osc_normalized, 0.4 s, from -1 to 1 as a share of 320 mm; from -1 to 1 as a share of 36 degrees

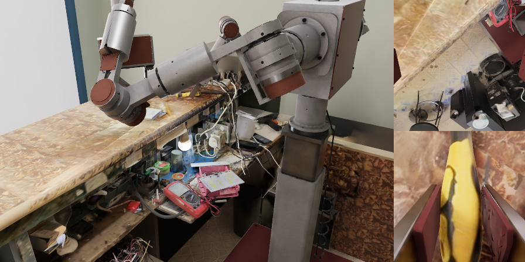R 482 10 362, 43 26 -87, 53 -85 0, 25. L 425 420 498, -6 1 -100, -66 -75 3, 84. Camera -296 1150 824, 50 -76 -42, -83 -55 0

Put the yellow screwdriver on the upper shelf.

[-0.001, 0.001, -0.016, 0.004, 0.003, -0.004, 1.00, 0.000, 0.000, 0.000, 0.000, 0.000, 0.000, -1.00]
